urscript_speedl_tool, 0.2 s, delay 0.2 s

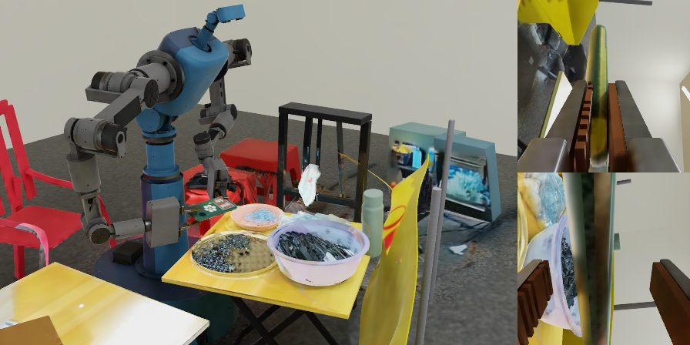R -185 699 1538, 86 4 51, 11 -99 -10, 43. L -108 693 1659, 28 14 -95, 11 -99 -12, 6. Camera 895, 0 34 94, 100 0 0

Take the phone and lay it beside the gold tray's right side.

speedl(in_tool([0.000, 0.000, 0.000, -0.01, 0.00, 0.02]), a=5) # right
rq_move(255) # right
speedl(in_tool([0.000, 0.000, 0.000, 0.00, 0.00, 0.00]), a=5) # left
rq_move(255) # left
